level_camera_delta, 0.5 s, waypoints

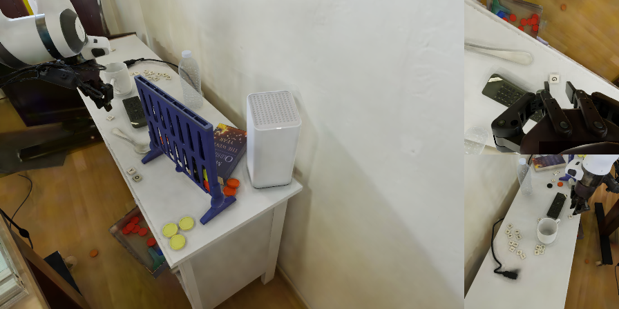R -415 501 756, 4 99 9, -89 0 45, 34. Camera 556, -2 69 72, 100 3 0

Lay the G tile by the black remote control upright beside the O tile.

R501540506500500500501
